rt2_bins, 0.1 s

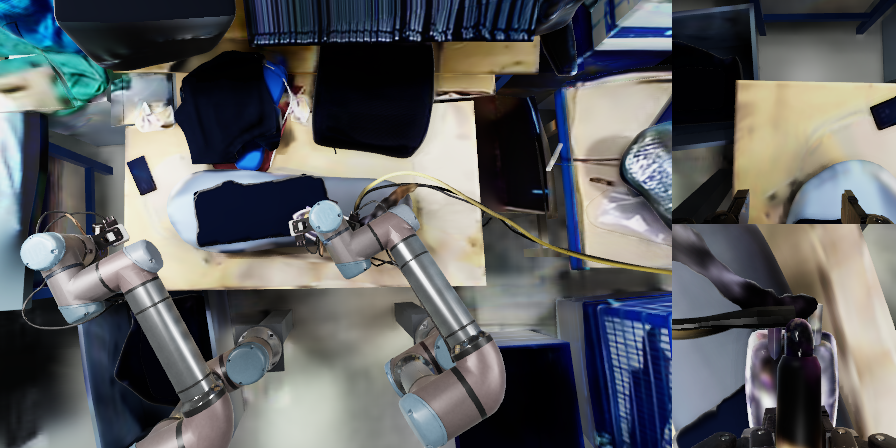R 394 49 223, 1 2 -100, -92 38 0, 31. L 347 611 353, 1 0 -100, 100 -4 1, 70. Camera 297 28 1543, 7 -1 -100, -6 -100 0

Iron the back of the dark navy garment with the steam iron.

0 128 133 128 128 128 128 255 128 128 128 128 128 128 50
